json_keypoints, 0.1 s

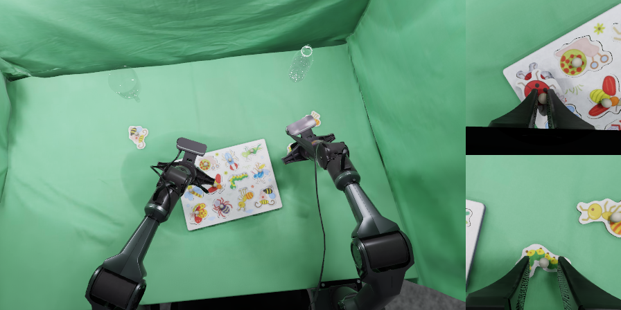R 452 -230 38, 32 13 -94, 37 -93 0, 26. L 402 111 49, 18 2 -98, -38 -92 -9, 11. Camera 251 -7 1037, 19 -2 -98, -10 -100 0
{"right": {"points": [414.0, -244.8, 150.7, 443.6, -207.9, 38.0, 460.6, -251.1, 37.9]}, "left": {"points": [381.0, 109.0, 166.6, 396.4, 96.7, 47.2, 408.3, 125.6, 49.9]}}

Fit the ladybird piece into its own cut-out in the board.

{"right": {"points": [413.9, -244.8, 150.6, 443.3, -207.4, 37.9, 460.7, -251.6, 37.8]}, "left": {"points": [385.3, 112.1, 157.9, 404.1, 106.5, 39.1, 411.5, 125.0, 41.1]}}
